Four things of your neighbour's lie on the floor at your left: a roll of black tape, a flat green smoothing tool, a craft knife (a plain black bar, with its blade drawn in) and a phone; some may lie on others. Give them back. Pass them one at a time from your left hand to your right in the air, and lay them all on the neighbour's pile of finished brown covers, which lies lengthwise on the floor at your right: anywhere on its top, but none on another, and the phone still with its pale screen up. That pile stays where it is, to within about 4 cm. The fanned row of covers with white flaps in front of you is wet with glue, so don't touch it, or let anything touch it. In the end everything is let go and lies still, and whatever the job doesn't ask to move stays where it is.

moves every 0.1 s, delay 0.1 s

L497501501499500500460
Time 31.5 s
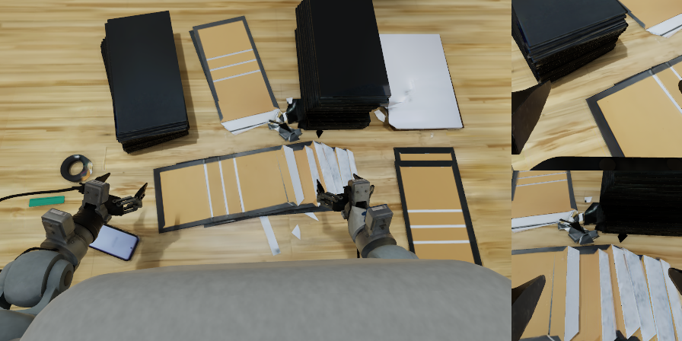C573 R564678302488560579599499516102e592599160 L427675300521558579597500474102e414591159

L494503502499499500460
L485505505498498501460
L478508506496498501472
L471510509495498502484
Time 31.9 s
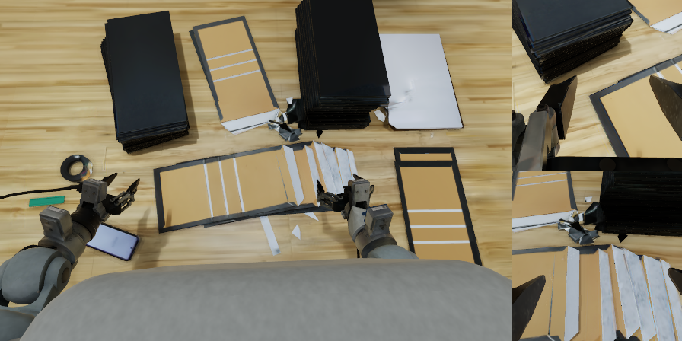C573 R564678302488560579599499516102e592599160 L424676300520561577597499476057e413592161

L468512510495497502493
L467512511495497502500
L467512510494497501500
L466511511494497501500
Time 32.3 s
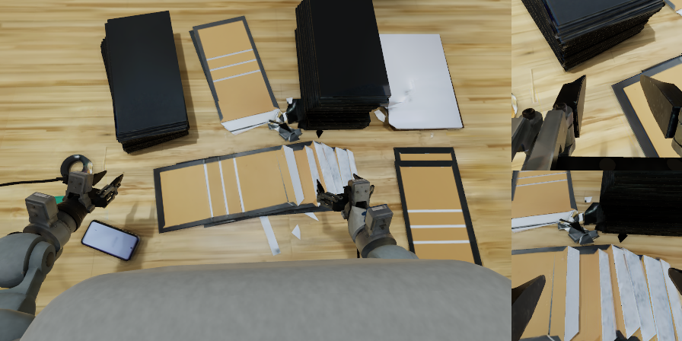C573 R564678302488560579599499516102e592599160 L412681304515567573598499480046e408594167

L466511511495497502500
L466512511495497502500
L467512510494496501500
L468512510494496501500
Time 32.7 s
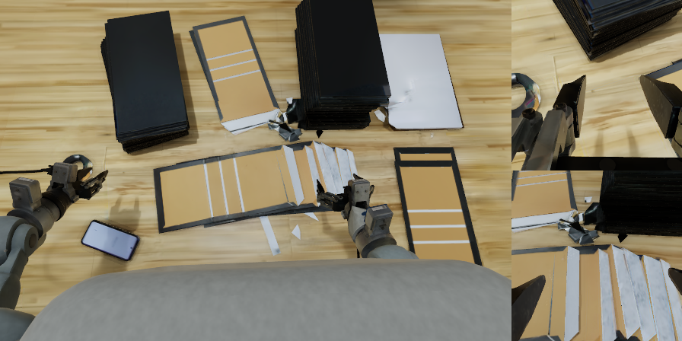C573 R564678302488560579599499516102e592599160 L399686308511573567599500484046e403596174

L469513510494497501500
L468514509494497501500e481498524
L468513509494497501500e480496525
L467514508494497501500
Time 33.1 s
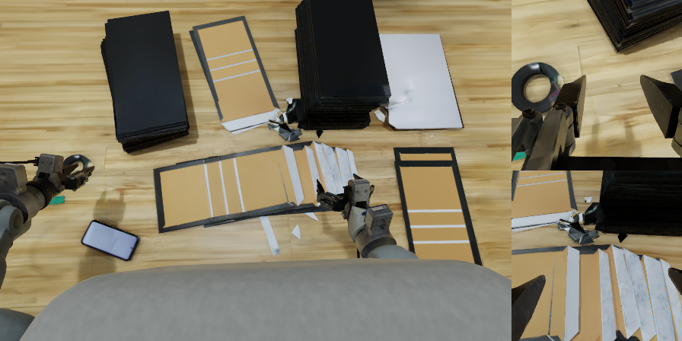C573 R564678302488560579599499516102e592599160 L386691312507578562599500489046e397597183

L468514509494497500500
L468513509493497500500
L467512509494497501500e482494529
L467512510494497501500e483492530
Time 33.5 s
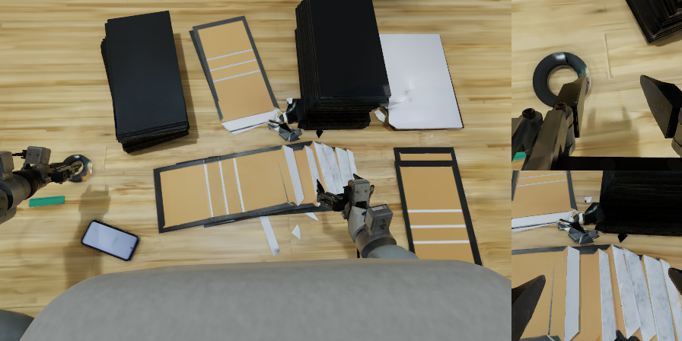C573 R564678302488560579599499516102e592599160 L374696316505584555600499493046e391597194

L467515507493497501500
L468514508494496500500
L467513509494496501500
L468512508494497501500e490495533
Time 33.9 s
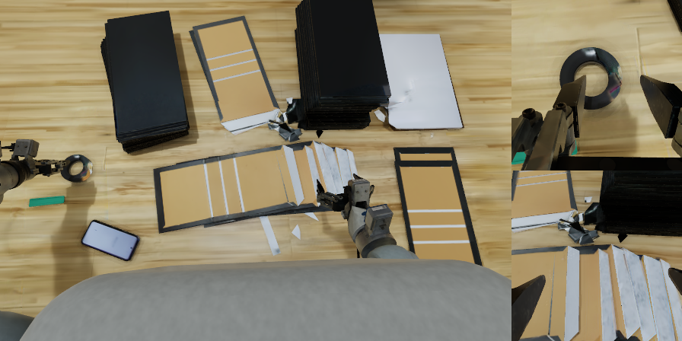C573 R564678302488560579599499516102e592599160 L362701319502588547600499497046e387596205

L473509508495498500500e491493530
L477508504496498501500
L487505502
L491505501498499500500
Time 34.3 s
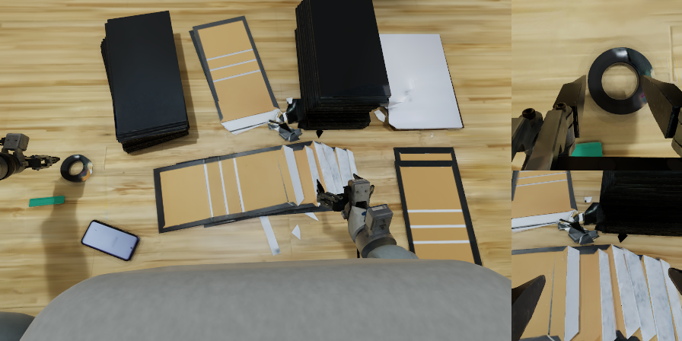C573 R564678302488560579599499516102e592599160 L352704322500591542600500500046e384595216

L491506502497499499500e496496514
L490505502e496495515
L489502501
L492503501498499500500
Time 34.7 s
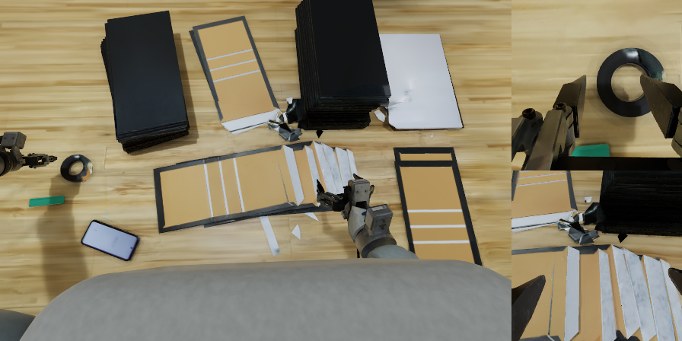C573 R564678302488560579599499516102e592599160 L349706323500592540600499501046e383595221

L494502501
L495502502
L494504501499499500500
L495503501e497495509
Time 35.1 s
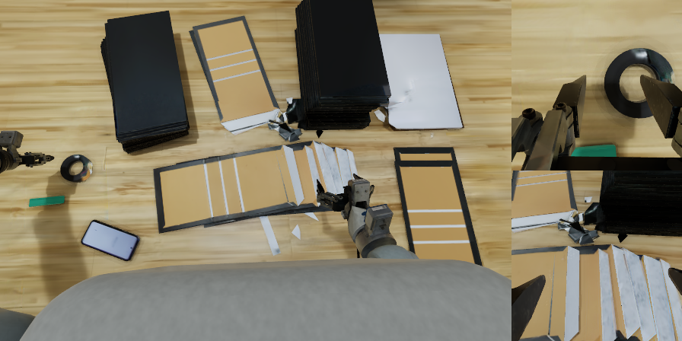C573 R564678302488560579599499516102e592599160 L346707323499592538600500502046e383595223

L498502501e496494506
L497501498
hold
hold
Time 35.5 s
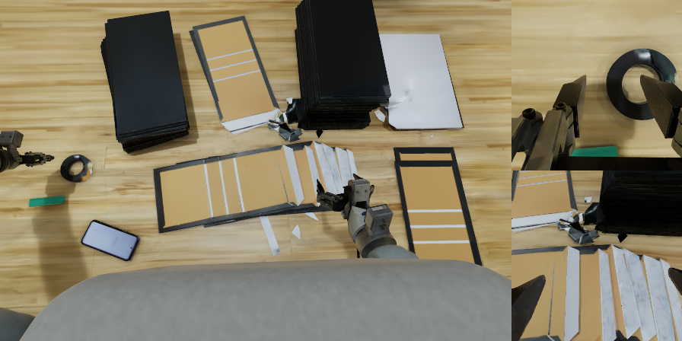C573 R564678302488560579599499516102e592599160 L346708324500593538600499503046e383594225

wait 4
L501506499
L502511499
L504524498
L505531498
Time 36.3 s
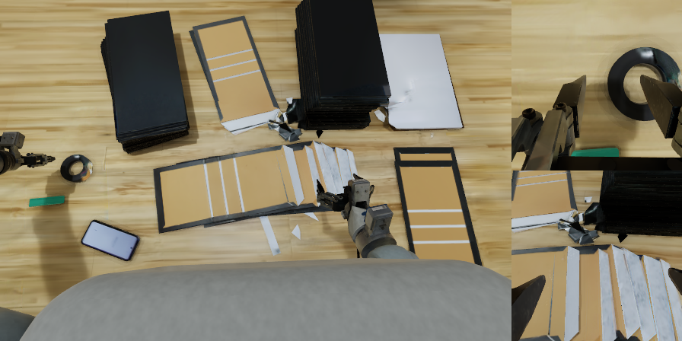C573 R564678302488560579599499516102e592599160 L346710324499592538600500503046e384595226

L505523497
L502518497
L501518500
L504521498
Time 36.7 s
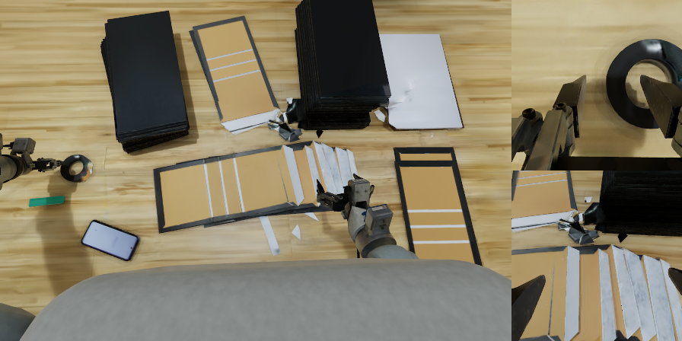C573 R564678302488560579599499516102e592599160 L347719323499592538600500503046e387600230

L503513498
L500509499
L500510500e503502510
L502511500
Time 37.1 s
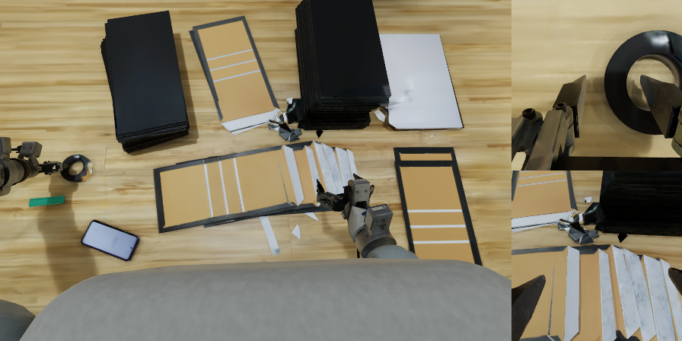C573 R564678302488560579599499516102e592599160 L348724323499592538600500503046e390603233

L500510498
L500509499
L501509499
L501508500
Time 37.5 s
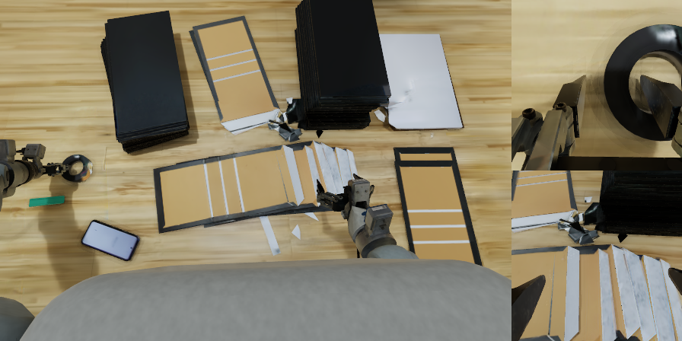C573 R564678302488560579599499516102e592599160 L348728323499592538600500503046e391604236

L501506500
L501504500
L501502500
L502501500
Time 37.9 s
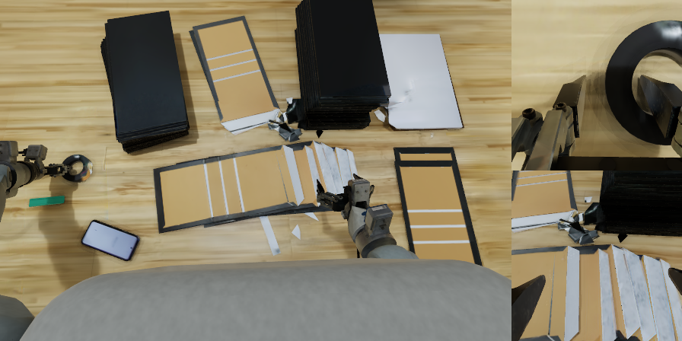C573 R564678302488560579599499516102e592599160 L347730323499593538600500503046e392605237

L502501500
L502501500
L502501500
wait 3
L500500500499500500460
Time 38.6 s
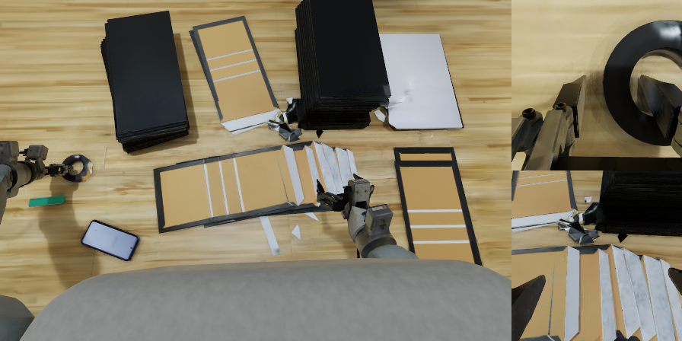C573 R564678302488560579599499516102e592599160 L348730323499593538600500503046e392605237

L500500500499500500460
L500500501500500500466
L499500499500500500481
L499500499500500500481
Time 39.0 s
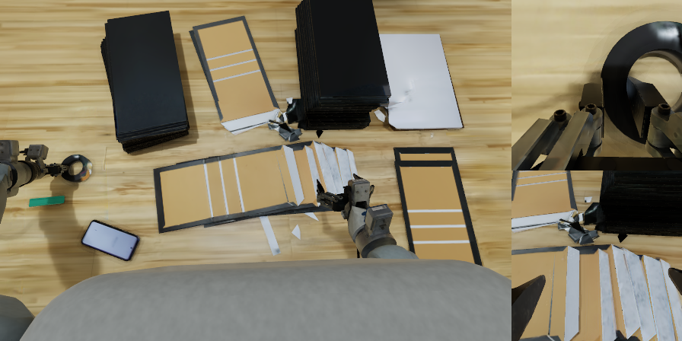C573 R564678302488560579599499516102e592599160 L348730323499593538600500503020e392605238

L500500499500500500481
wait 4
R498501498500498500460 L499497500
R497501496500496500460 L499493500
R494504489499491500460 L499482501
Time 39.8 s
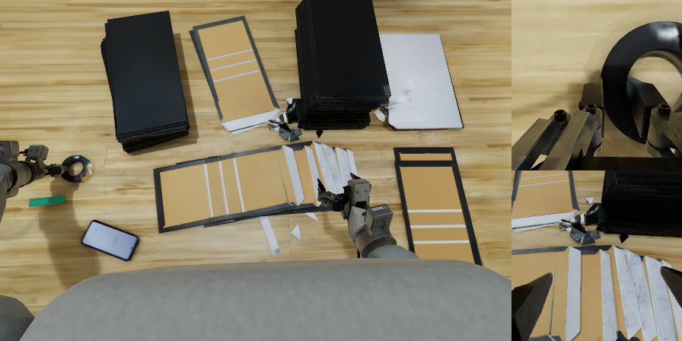C573 R564678302487560579598499517082e594598160 L348730322500593537600499503020e391604236

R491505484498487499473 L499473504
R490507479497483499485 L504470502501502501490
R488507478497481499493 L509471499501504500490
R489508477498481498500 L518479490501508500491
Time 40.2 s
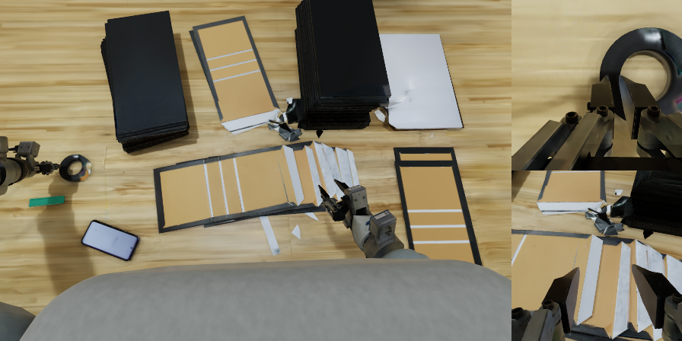C573 R559680295471562573593499538047e604593162 L348720321499593537600500502005e387599229

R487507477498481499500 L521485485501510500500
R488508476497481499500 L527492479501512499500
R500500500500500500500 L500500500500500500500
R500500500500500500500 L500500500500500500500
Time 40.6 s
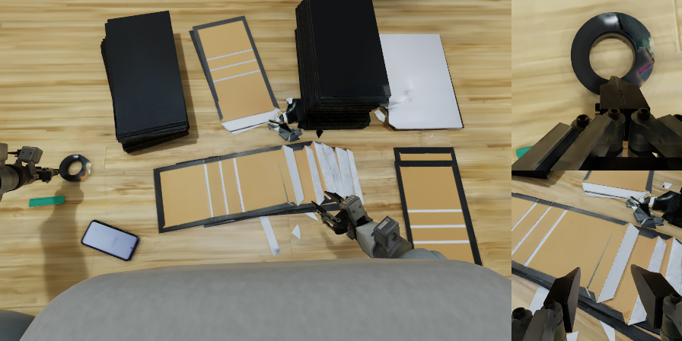C573 R554682288456564563582499558046e615588167 L354716315503593537600500491000e382592220

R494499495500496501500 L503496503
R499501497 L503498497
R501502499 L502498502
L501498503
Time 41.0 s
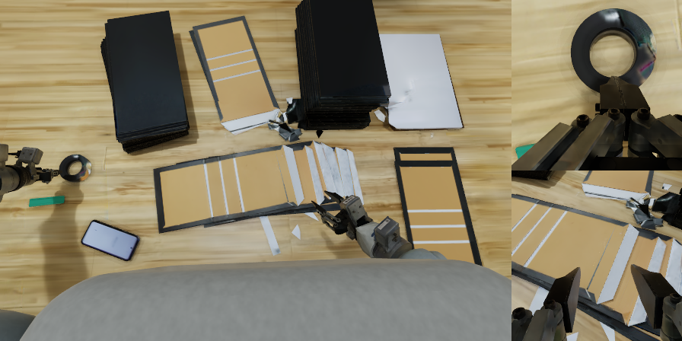C573 R553682287454563563581500559046e615588167 L355716315504593538600500490000e382592220

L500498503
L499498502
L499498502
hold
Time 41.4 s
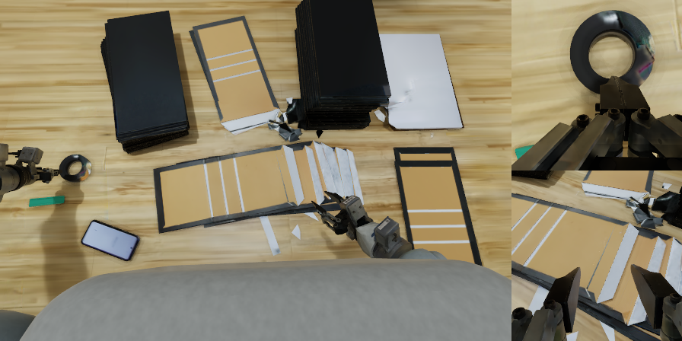C573 R553682287455563563581500559046e615588167 L355715315504592538600500490000e382592220

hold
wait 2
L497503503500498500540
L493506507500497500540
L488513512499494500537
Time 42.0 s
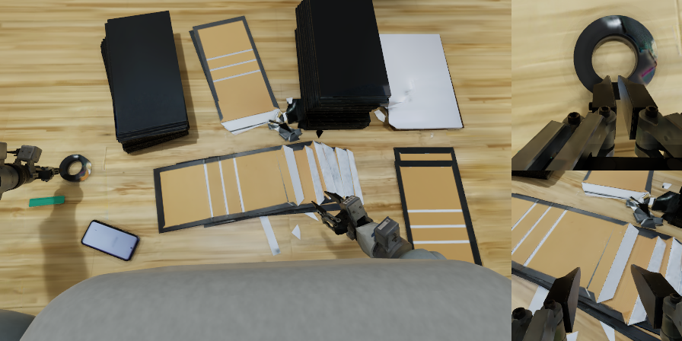C573 R553682287455563563581500559046e615588167 L354715317503592539600500492018e383593221

L485517514499493500518
L488513512500494500506
L490513507500496500500
L492514505499497500500
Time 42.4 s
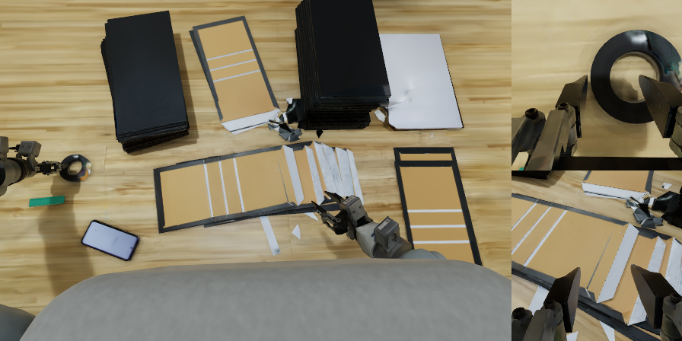C573 R553682287454563563581500559046e615588167 L349720322500592539600500499044e387599229

L495514503499497499500
L497512502
L498511498
L501510498
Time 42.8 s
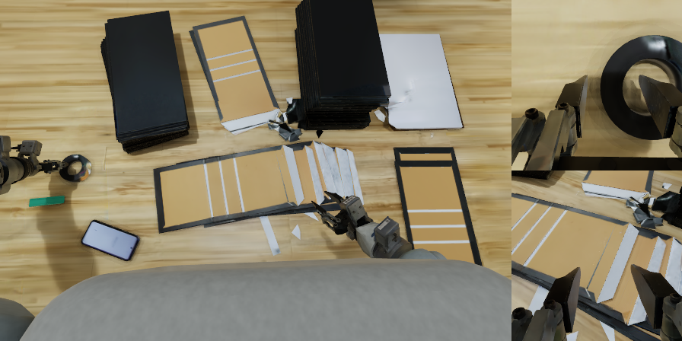C573 R553682287454563563581500559046e615588167 L347725324500592538600499502044e390602235

L501510498
L501508499
L501508498
L500508498
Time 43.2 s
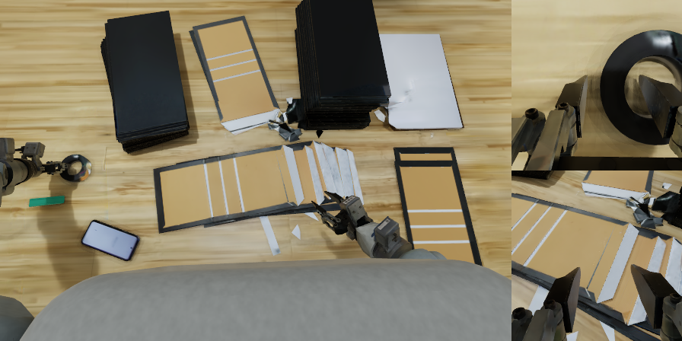C573 R553682287454563563581500559046e615588167 L347728324500592538600499503044e391604237

L501506498
L501504498
L501502499
L502502499
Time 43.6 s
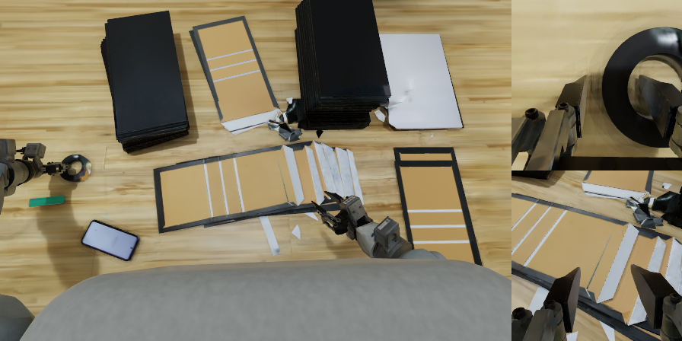C573 R553682287454563563581500559046e615588167 L347729324500592538600499503044e392604239

L502502499
L502502499
L502502499
hold
hold
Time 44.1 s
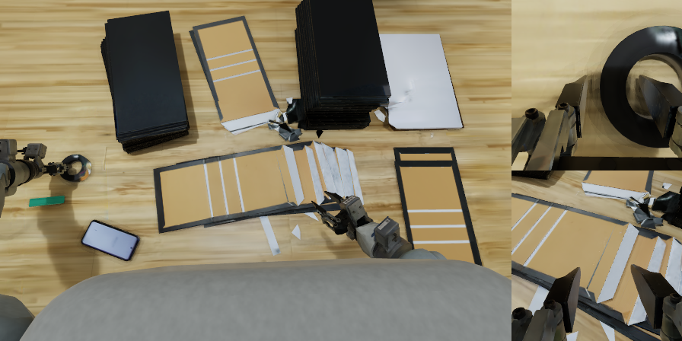C573 R553682287454563563581500559046e615588167 L347729324500592538600499503044e392605239

hold
L500500499500500501460
L500500500500500501460
L500499500500500500468
L498499501500500500481
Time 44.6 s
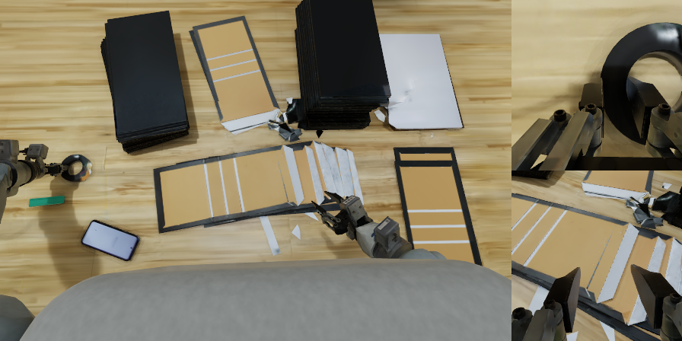C573 R553682287454563563581500559046e615588167 L348730323499593538600500502020e392605238

L498499501500500500481
L499499501500500500481
hold
hold
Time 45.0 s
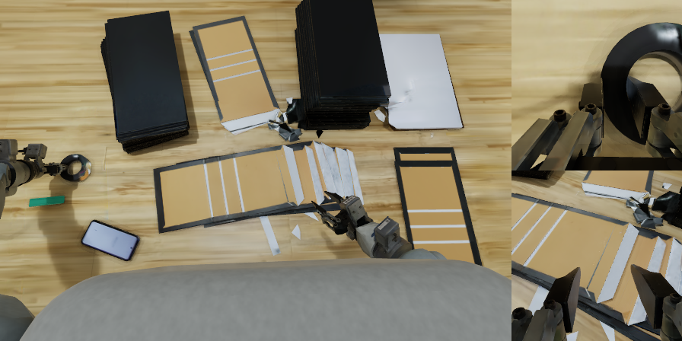C573 R553682287454563563581500559046e616587167 L347729324500593538600500502020e392604238

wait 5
R498500498499498500500 L500496499
R497501495499496500500 L500493499
R494502490499491499500 L499483500
R491504485499487499500 L500475501
R489506481498483498500 L503472499501502500490
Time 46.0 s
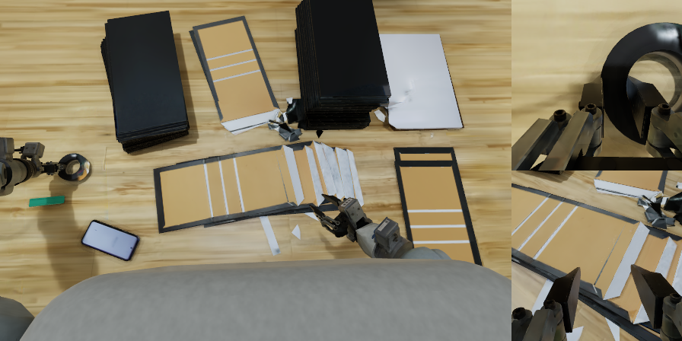C573 R551682284449564557575500567046e619586170 L347725323500593537600499503020e390602234

R488507478498481498500 L509473496501504500490
R488506478499481498500 L516481487501507500490
R488507478498481498500 L522486483501510500490
R487507478498480498500 L527493477501512500490
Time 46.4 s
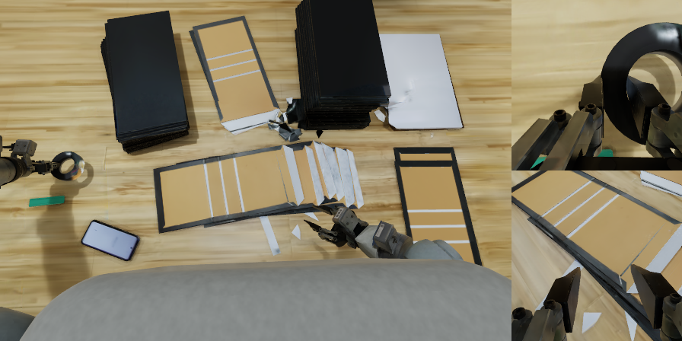C573 R546685275437567540554501584046e627584178 L351716320502592538600500496020e384595225

R487506479499480498500 L528495477501513500490
R487506478499481498500 L528496474500513500490
R487506479499481498500 L529495475501513500490
R487506479500481498500 L529495475501513500490
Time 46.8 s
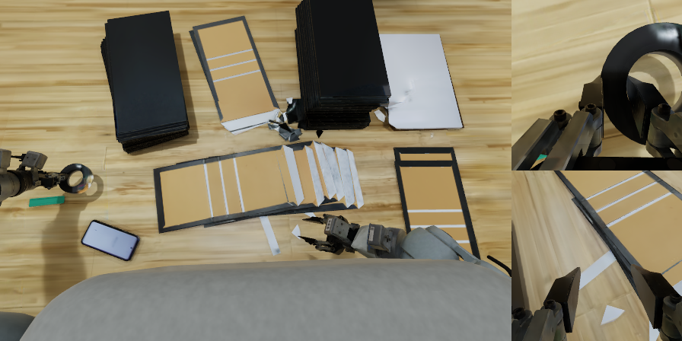C573 R540688265431570519528501596046e633585187 L361713310509592539598500478020e379587216

R487506480500481498500 L529496474501513499490
R488505482500484498500 L528495475501512499490
R489503487500487498500 L527495474500512499490
R491501492500492499500 L529495475500513499490
